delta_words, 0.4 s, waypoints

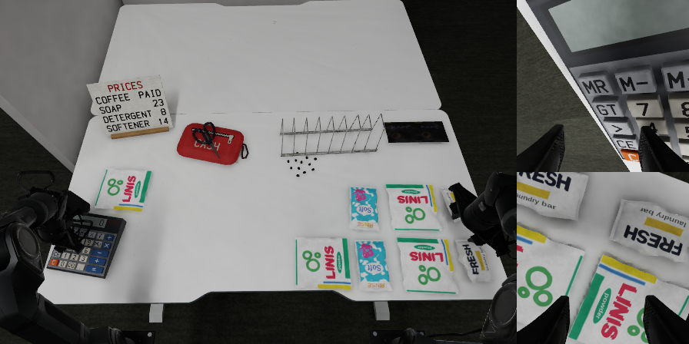R 464 718 245, 21 98 7, 33 0 -94, 51. L -544 814 246, -42 90 -8, 81 33 -49, 52. Camera 861, -2 88 48, 100 2 0

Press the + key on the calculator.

R right 0 tipaway 0 open 1 L right 44 up 14 near 20 tipright 1
